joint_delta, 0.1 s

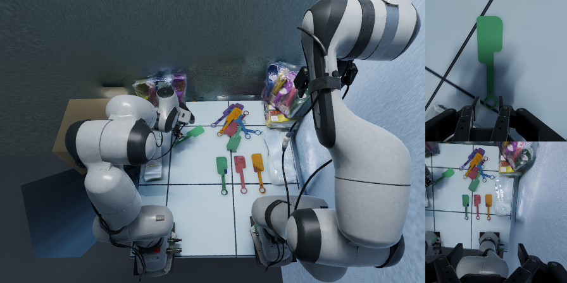R joints -5 -36 -4 -99 -2 63 -9, 271 -321 614, 0 0 -100, 0 -100 0, 90. L joints 0 12 -12 -138 6 149 43, 481 157 65, -1 0 -100, -86 -51 1, 36. Camera -171 4 1183, 48 -2 -88, -7 -100 -1

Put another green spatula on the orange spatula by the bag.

L469564514531530536459499
